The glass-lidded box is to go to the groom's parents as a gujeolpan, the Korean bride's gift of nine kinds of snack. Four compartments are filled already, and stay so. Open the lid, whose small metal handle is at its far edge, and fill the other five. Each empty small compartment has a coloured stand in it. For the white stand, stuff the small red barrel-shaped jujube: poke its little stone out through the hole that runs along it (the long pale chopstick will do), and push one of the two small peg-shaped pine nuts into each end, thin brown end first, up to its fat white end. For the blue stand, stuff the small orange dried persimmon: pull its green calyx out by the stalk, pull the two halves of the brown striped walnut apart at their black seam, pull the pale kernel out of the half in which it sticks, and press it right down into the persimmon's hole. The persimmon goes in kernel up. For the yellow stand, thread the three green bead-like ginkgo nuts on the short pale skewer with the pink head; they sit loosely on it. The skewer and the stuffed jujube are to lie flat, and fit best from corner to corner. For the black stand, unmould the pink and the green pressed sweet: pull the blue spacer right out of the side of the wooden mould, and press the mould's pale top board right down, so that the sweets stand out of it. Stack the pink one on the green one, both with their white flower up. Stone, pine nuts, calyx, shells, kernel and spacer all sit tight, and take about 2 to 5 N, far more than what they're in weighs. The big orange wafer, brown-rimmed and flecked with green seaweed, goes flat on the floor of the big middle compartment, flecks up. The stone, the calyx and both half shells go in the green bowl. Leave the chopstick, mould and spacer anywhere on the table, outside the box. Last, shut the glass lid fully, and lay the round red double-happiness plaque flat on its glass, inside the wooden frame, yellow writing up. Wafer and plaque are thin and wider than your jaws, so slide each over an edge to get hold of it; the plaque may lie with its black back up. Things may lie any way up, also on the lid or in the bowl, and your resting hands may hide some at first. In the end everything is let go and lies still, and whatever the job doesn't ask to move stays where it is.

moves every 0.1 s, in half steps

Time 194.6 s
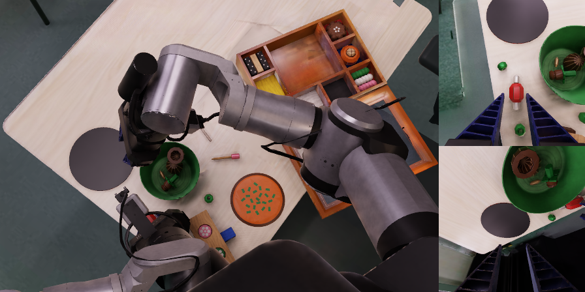C574 R454750315467594495530505405039e544689303 L464767286463581546576498565035e431686234

R502474456532438492500 L471470484
R503478459532438492500 L462474481
R507486460532440492500 L453480476
R507492460533440490500 L452484474503500499500
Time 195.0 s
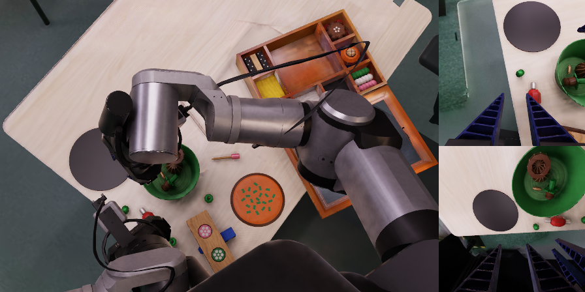C574 R455746307474596504568521430039e541686305 L455762282463581546575497566035e423682229

R509500461531438489500e484494497 L449488469
R509504459530438491500e485496495 L453494463
R513512460528440490500 L454498462
R514516463529438489500 L454502462
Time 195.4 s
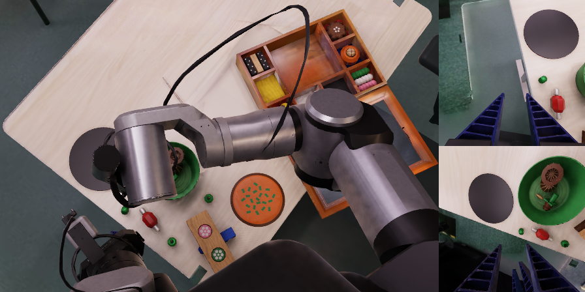C574 R458748299477596514593526472039e538684305 L444760276463580547575497566035e414677221

R518524466528438486500 L452508459
R517530461527438488500 L452512459
R520538465527438488500 L457516458
R521544463528436486500 L463516460
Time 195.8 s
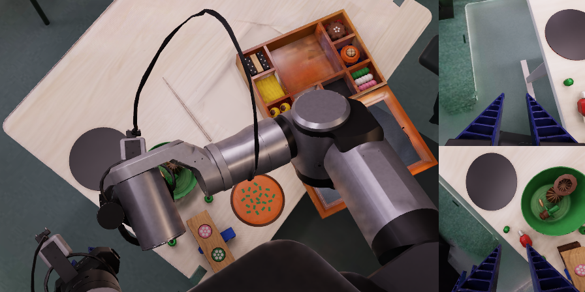C574 R461753293478595522597519515039e536684304 L435762269463580547575497566035e409673212

R525552464526438485500 L471518465496502499500
R525558464524438485500 L476518471e489504456
R524556472521446486500 L482514479e494508460
R521552475518456489500 L485514482
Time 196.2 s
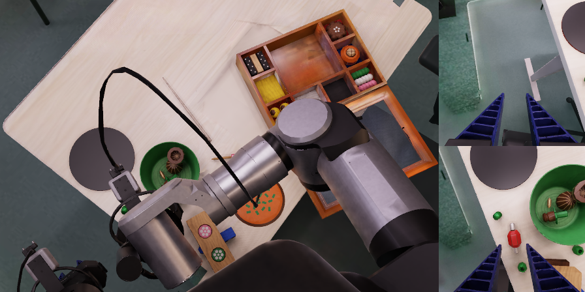C574 R465765286476593529581502559039e533685302 L429765263463581546576497565035e406672203

R513530487510476495500e501514490 L494506494
R506510494503492499500 L499504496
L503502499
L504502499
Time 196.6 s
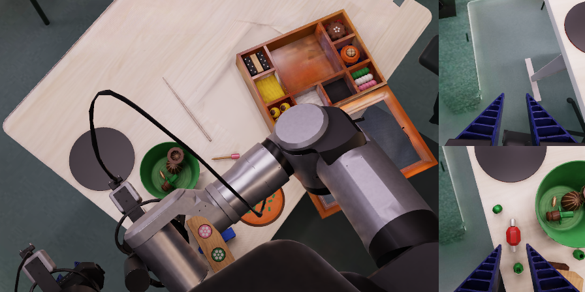C574 R467767285476592530576499565039e534687301 L428766263463581546576497565035e406672202

L504502499
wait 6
R497512503498502499500
R494522506
R494524506498504499500
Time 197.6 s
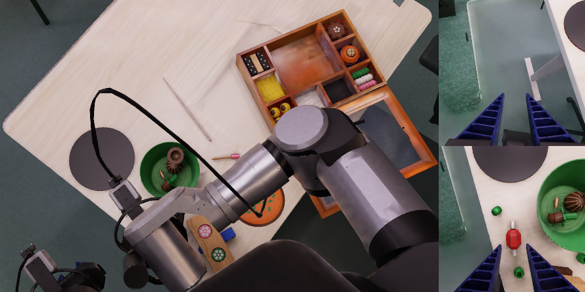C574 R466770286476592530577500564039e534687300 L428766263464581546576497565035e406673202

R496518505
R497516503
R497514503
R499514502
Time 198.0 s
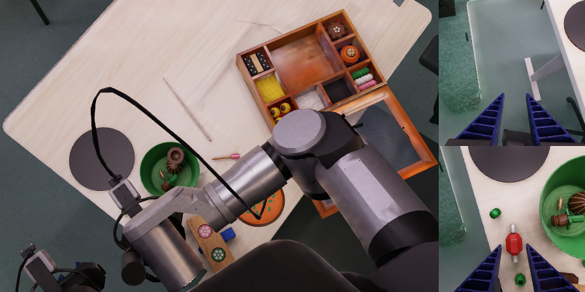C574 R465773287476593530578500563039e533688299 L428766263464581546576497565035e406673202

R499512504
R497512503
R497510501
R500506500500500500461
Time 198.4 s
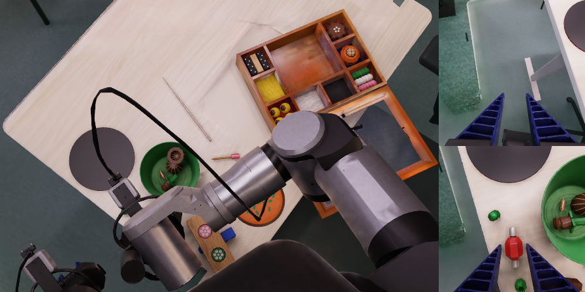C574 R465774287476593530578500563039e533689299 L428766263464581546576497565035e406673202

R500504500500500500461
R500502500500500500475
R500502500500500500476
R502502501500500500476
R502502501500500500476
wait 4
R503476499
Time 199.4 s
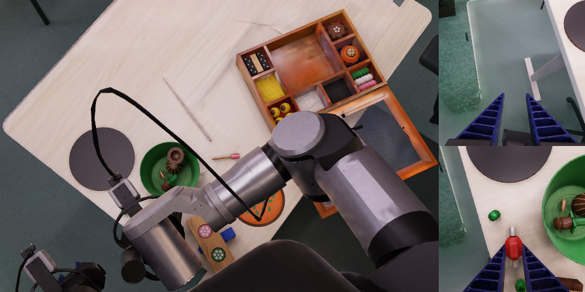C574 R465774287476593530578500563025e534688300 L428766263464581546576497565035e406673202

R504452499
R508422515497510501490
R518408529495518503490
R530396550495526503490
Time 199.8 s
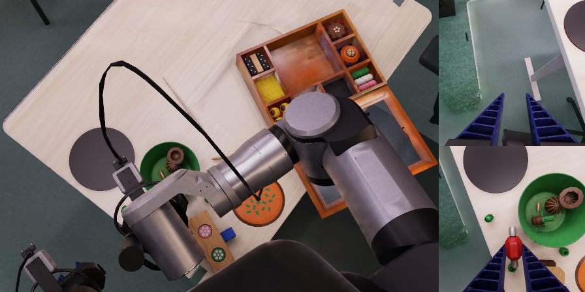C574 R469759292480593530583501555025e537683305 L428766263464581546576497565035e406673202

R541394560493530502490
R551402574493534502490
R561410577493536502490
R574426581496540501490
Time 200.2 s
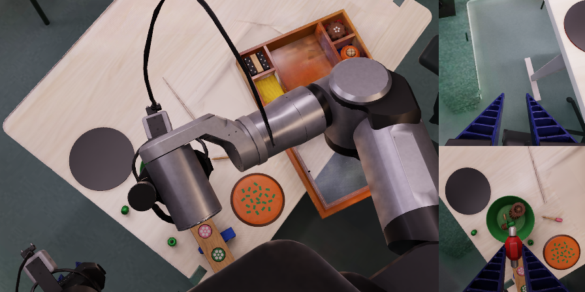C574 R482741307488595529595503532025e548673313 L428766263464581546576497565035e406673202

R582438584496540499490
R593462583497540497490e582446525
R599476583499542497490e587446518
R605496579501538496490
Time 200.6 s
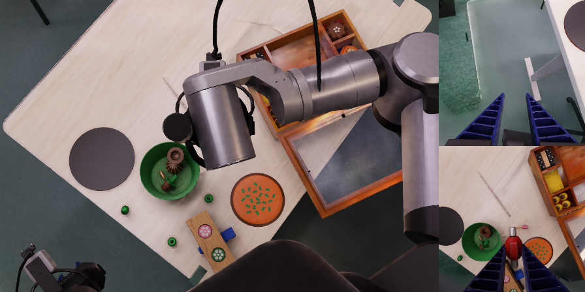C574 R501734324498595530600501503025e565664317 L428766263464581546576497565035e406673202

R606512573501538496490
R609530565501536496490
R610540564503534497490
R609554559504532495490
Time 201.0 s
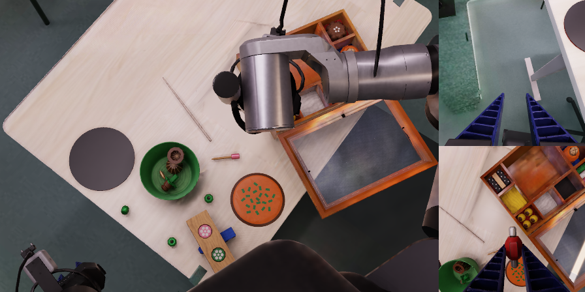C574 R523741338508595531598499478025e581662315 L428766263464581546576497565035e406673202

R608560557506530494490
R603570547506528494490
R598578541504526493490
R575566529504520495490
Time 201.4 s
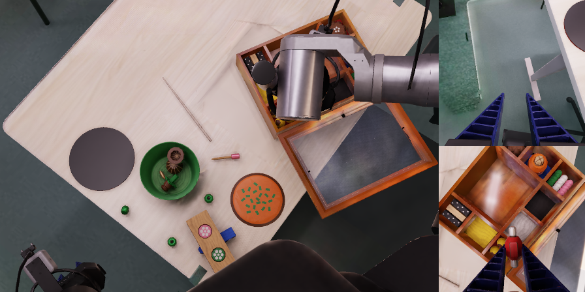C574 R541753347517593532592497462025e589664312 L428766263464581546576497565035e406673202

R556550523503514497490
R526524511501506498490
R511508504
hold
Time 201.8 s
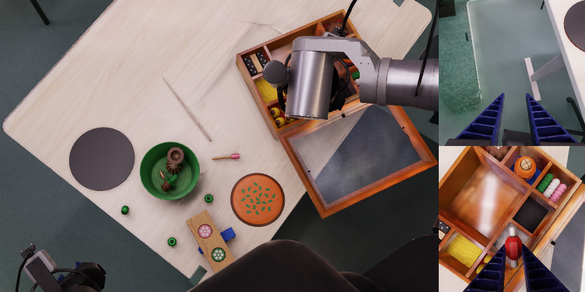C574 R548760350521592532590495456025e591666311 L428766263464581546576497565035e406673202

hold
hold
R494512498497500503490
R492522497494500504490
R496518499
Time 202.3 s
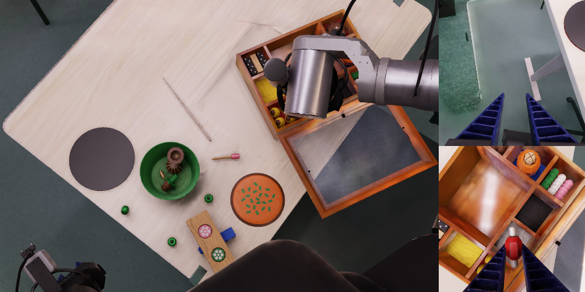C574 R547762350519593530590496457025e590667311 L428766263464581546576497565035e406673202

R500516500
R500518500
R501518498
R500514500
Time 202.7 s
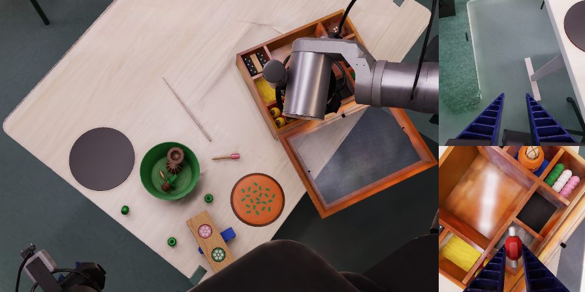C574 R547765349519594530590496457025e589669311 L428766263464581546576497565035e406673202

R502510501
R502510501
R500512500
R501512498
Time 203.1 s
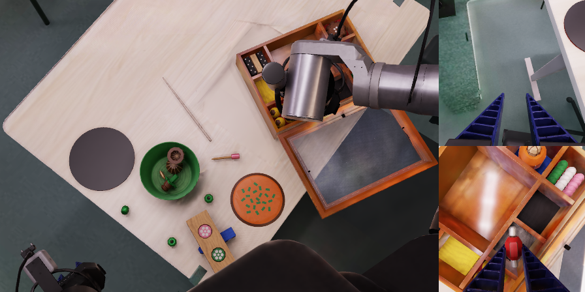C574 R547767350519594530590496456025e589670311 L428766263464581546576497565035e406673202

R503506499500500500514
R502502501500500500505
hold
hold
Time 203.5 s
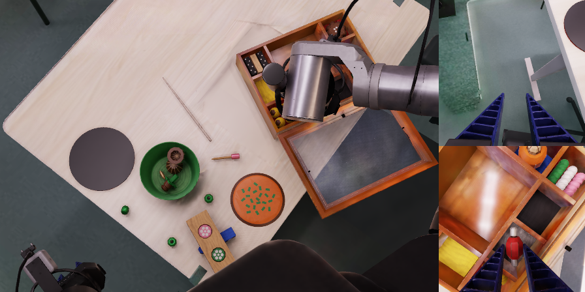C574 R547768350519594530590496457030e589670310 L428766263464581546576497565035e406673203

hold
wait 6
R500476500 L510496509500494500500
R500452500 L518492521503488499500
R477442488499512504493 L530486542505480497495
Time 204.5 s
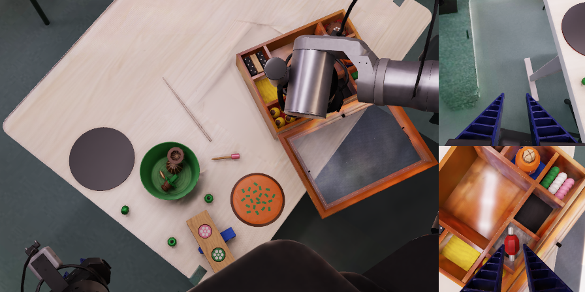C574 R547762349520594529589495454029e589668311 L431766265461581544571496570034e408675207

R456448473497526508493 L536486550504472495495
R423468452496544513500 L550488565503466491500
R403486436493560515500 L553492570504460489500
R393506429492564516500 L556496573501458485500e565544566
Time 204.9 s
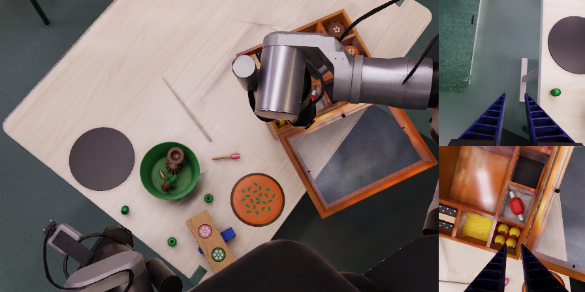C574 R532757338520596518567500425023e581671313 L442764277458584534551491586031e418683220

R395518434494564517500 L553502568497460482500e566536562
R401536431493564515500 L548510560496462482500
R402546432493564515500 L539512555493466483500
R423546447494550511500 L528510543494474487500
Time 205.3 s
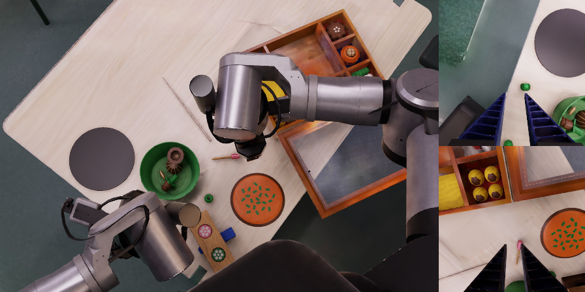C574 R512765324515599505526501404023e569681311 L453767288463591520527490596031e429688231

R444542460495536509500 L520508534495482490500
R472524482498518506500 L509506518497490495500
R492508493 L499500508
hold
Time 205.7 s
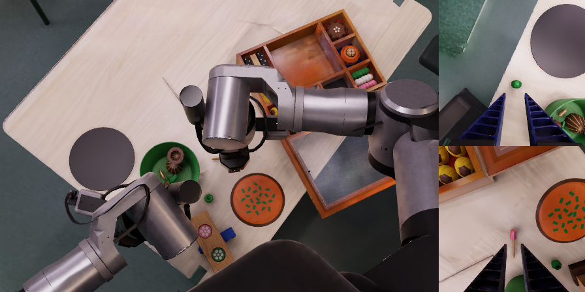C574 R507769320512599502515500401023e565685309 L455768291464592516521491597031e433689234

hold
hold
R502510501500502500500 L494508504500504500500
R504518501 L491518508500508500500
R506522500 L486520504499506502500
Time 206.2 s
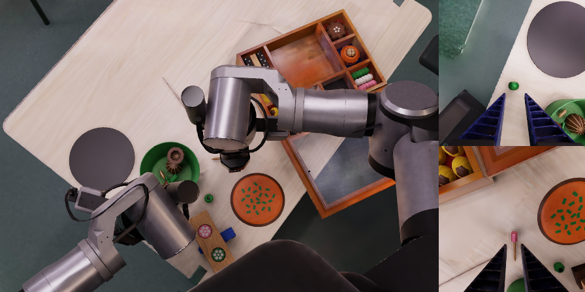C574 R508771321512599502514501401023e566686309 L454770292465592518524490597031e433689234

R504518499 L487518500499504502500
R503516499 L491514501
R503514499 L492514499
R503514499 L492512499
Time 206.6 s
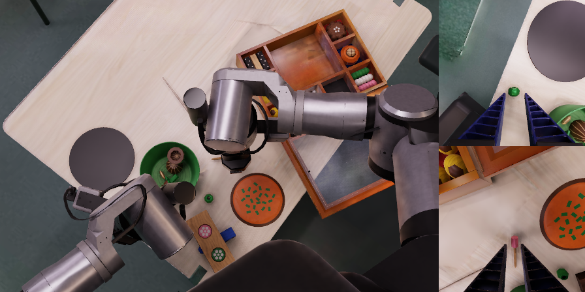C574 R508774321512599502514500401023e566687308 L453772292465592518526490596031e433690233

R503512499 L494514500
R501512498 L496514501
R501510498 L498510499
R501506496499502497477 L499504497498500499470
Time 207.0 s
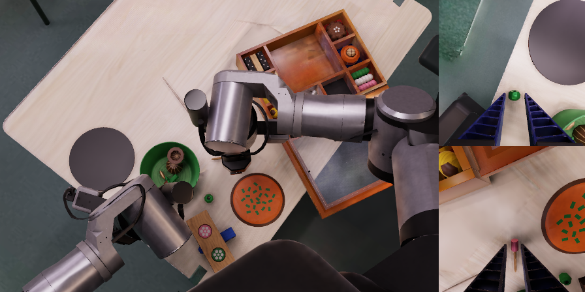C574 R508776321512599502514500401017e565688307 L452774293465592518526491596025e434690233

R501502498501502498477 L499502497498500499470
R500500500500500500489 L500502500500500500483
R500500500500498500491 L500502500500500500483
R501500498500500500491 L500502500500500500484
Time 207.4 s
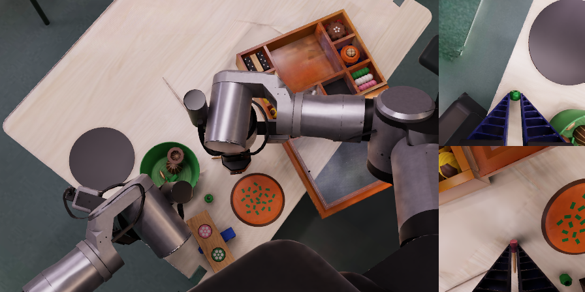C574 R509776321512599502513500401010e565688307 L452774293465592518526491596018e434690233

R499500497500500500491
hold
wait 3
R500482500 L503474499
R500466500 L504448499499498496490
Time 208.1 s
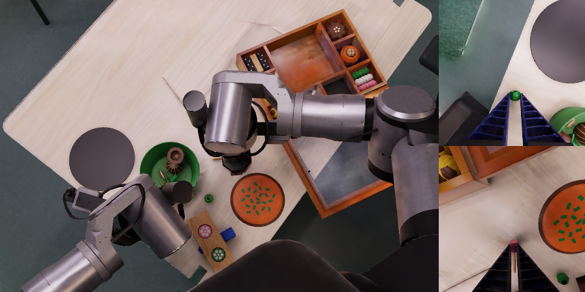C574 R509774320513599502514500401010e566687308 L452771292466592517525492596018e433689233

R494452498491498508491 L508436520504482476490
R492448493480496515491 L515442532506466458490
R488456492473498525491 L516448541509458448490
R482468484466498533491 L517456539507456446490
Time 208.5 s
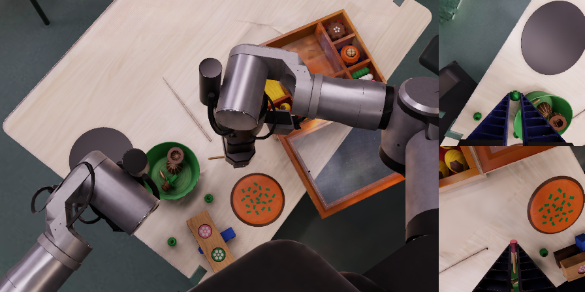C574 R506765317500599486519486403010e571684309 L457760298492598515499485599018e428686231

R480474485465500535491 L515458539506456445490
R476474490467502536491 L514458540506456445490
R470474490470506539491 L513460538506456445490
R466474493472510541491 L513460538505456447490
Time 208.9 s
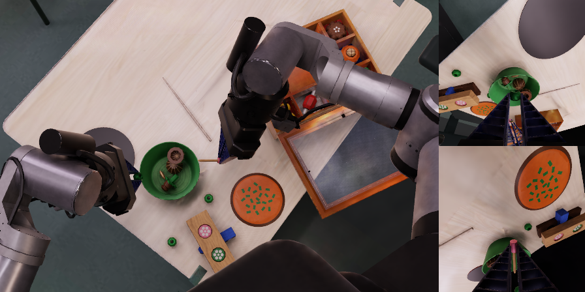C574 R500759314473589463525470408010e577686307 L462752306526594522463489592018e425688226

R464474494475512542491 L515460539505456447490
R459476497477516543491 L517458539506456445490
R456478500480520542491 L517460537504456444490
R454482504482522541491 L517460537504458444490e522544471
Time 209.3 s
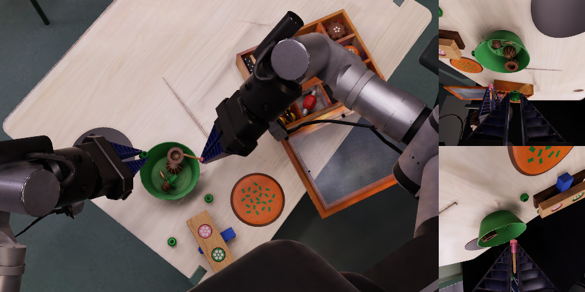C574 R491754312444570455526464410010e580692301 L466743314551578537436507576018e426694221

R455486508488526542491 L519460538506458445490e530550468
R454490510491530541491e508554444 L519458538506456443490
R458496513492534537491 L520460536506458445490
R457498515493538535491 L520460536506458445490
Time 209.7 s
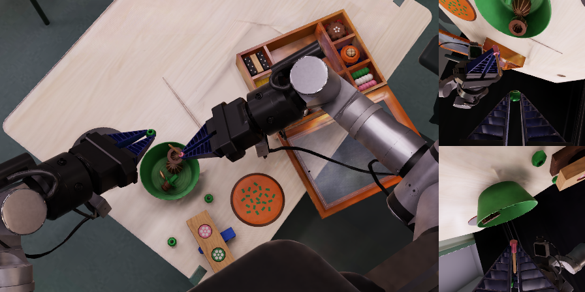C574 R482752314421550464520465408010e581701292 L469735321563555555424530557018e432702215

R468504513496532526491 L520496515503472465490
R476506509498526518491 L519532494501488484490
R487500508499514510491 L511528491500496494490
L503512497
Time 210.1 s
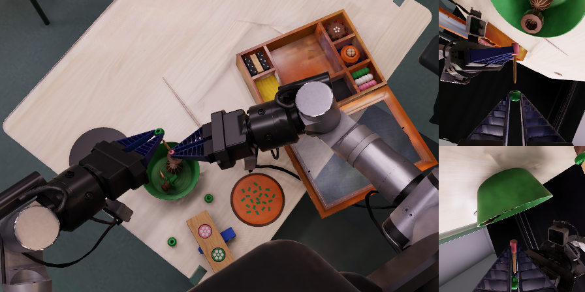C574 R477753315410537478508465407010e581708282 L473737322563544564423542548018e438708210

R501498504
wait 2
L503506497504500501490
L506514494
L506512494
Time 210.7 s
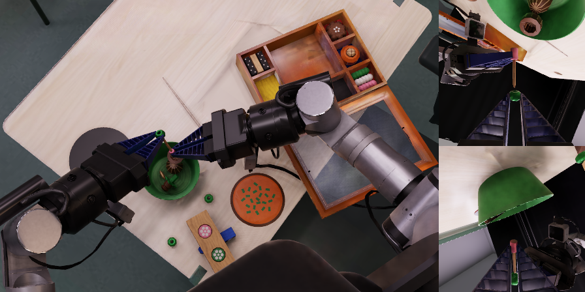C574 R477753316410537479508465407010e581708282 L474739321563543565423541548017e439709209

L503502497
L503506497
L506512496
L506516494
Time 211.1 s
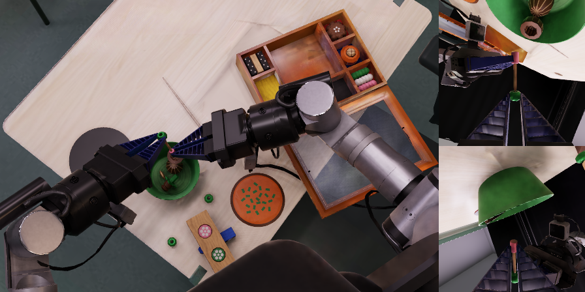C574 R477753316410537479508465407010e581708282 L474740321563543565423541548017e440710208

L506516494
L504514495e492498491
L506512496e490498492
L504514495
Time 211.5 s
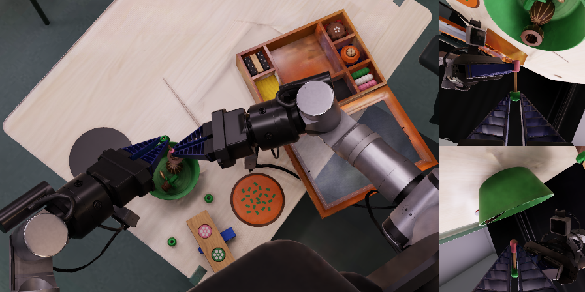C574 R477753316410537479508465407010e581708282 L475742320563543565423541548017e439710207

L504512495
L504512495
L503506497
hold
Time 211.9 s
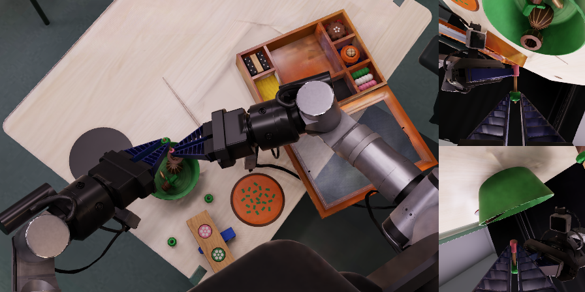C574 R477753316410537479508465407010e581708282 L476744320563543565423541548017e440710207

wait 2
R499498502 L500502500502500501514
R499498504 L500502500502500501514
R499498508 L494478506500500500511
R501498509 L485454514
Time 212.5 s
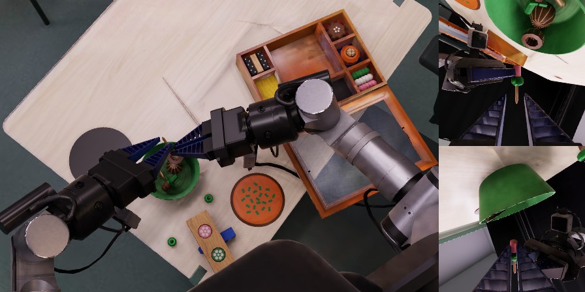C574 R476752317410537479508465407010e580707283 L475742320563543565423542548030e438709208

R501496511 L482454498509520524500
R502498513 L485470476515536543500
R501496515 L491484470517544550500
R501496515 L496492467518548552500
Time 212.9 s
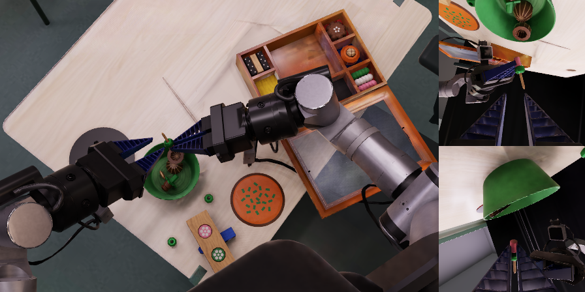C574 R476751319410537478508465407010e580707285 L473737316564555553430515569030e431703211

R501494517 L498500468519548551500
R501494517 L502502469519548551500
R500492519 L506506470519550551500
R500492519 L506506470522552549500
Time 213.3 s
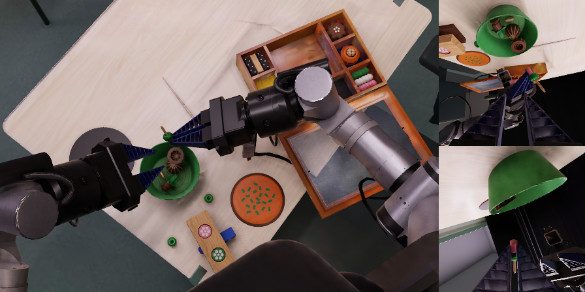C574 R476750321410537478508465407010e578706287 L473738309558571540459483589030e425697215

R501492521 L507510473520550547500
R501492521 L509514473520550547500
R499490521 L514516475520552547500
R499488521 L514520475520552547500
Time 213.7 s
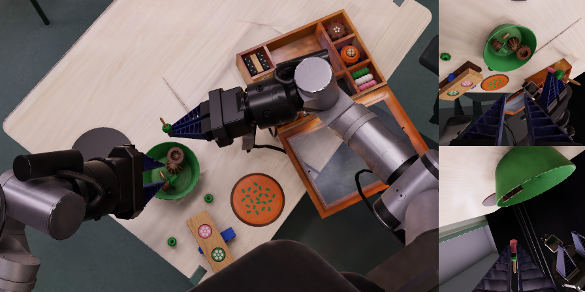C574 R475748325410537478508465407010e577704289 L475742304545583533502462593030e424692219

R499490521 L518522478520554547500
R501490521 L520524479520554547500
R501490517 L525528481521554545500e513500519
R501492517 L529532482521554545500e517506518
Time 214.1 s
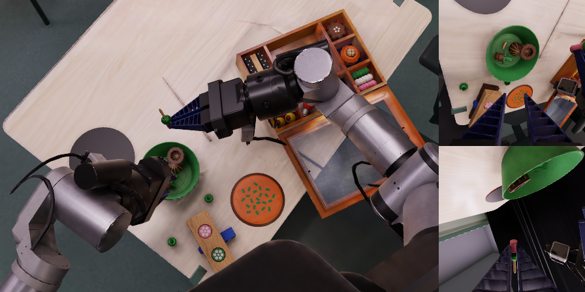C574 R475745328410537478508465407010e576703292 L478748300527591532548458577030e425691223

R501492515 L533536483519554544500
R501492515 L535536484519554544500
R500492513 L537542485519554544500
R500494513 L539546485519554544500
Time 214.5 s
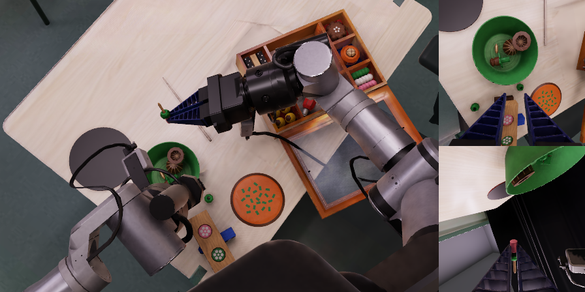C574 R475744330410537478508465407010e575702293 L485756298510592539584471546030e430692227

R502494513 L544550487518554546500
R503496511 L546554490518554546500
R501496509 L541552490514546540500e548520520
R502496507 L534548494512538533500e546520513
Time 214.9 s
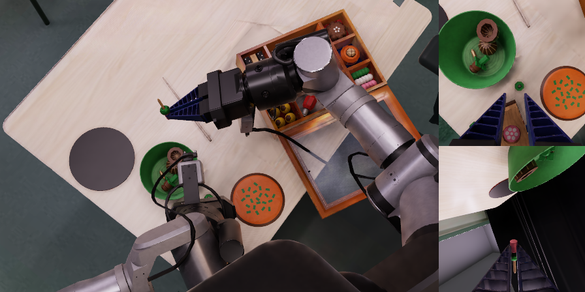C574 R474743332410537478508465407010e574701294 L493766296498587549599496511030e438694232

R502498507 L518528496506520519500
R503500505 L506512496500506506500
hold
hold
